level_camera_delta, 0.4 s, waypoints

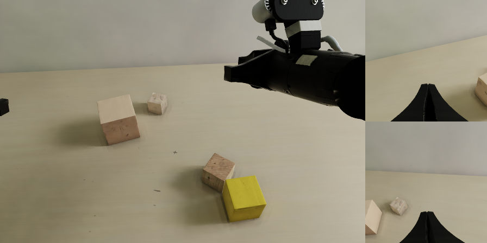R 103 241 357, -36 43 83, 93 15 33, 0. L -333 251 328, 1 40 91, 98 20 -10, 0. Camera 482, -1 73 68, 100 2 0

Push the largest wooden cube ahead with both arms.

R366575499502477490500 L544588539490531496500
